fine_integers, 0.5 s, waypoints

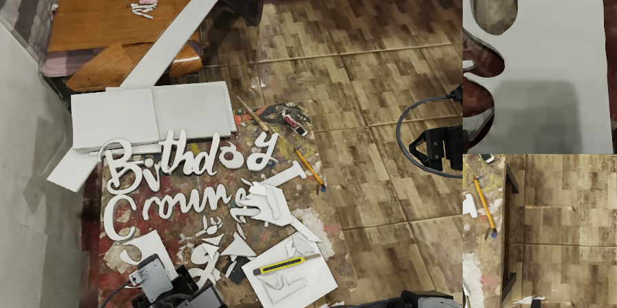R 277 -352 312, 48 1 -88, 0 -100 -1, 98. L 170 203 19, 59 25 -77, 41 -91 3, 80. Camera 91 54 800, 43 -7 -90, -17 -99 0
27738,-35223,31173,-30300,36,-7724,9820,17012,20272,1927,-27784,-6183,-10191,7977

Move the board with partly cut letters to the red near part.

27746,-35222,31192,-30297,40,-7738,9820,17158,20750,1724,-27320,-5989,-10345,9578
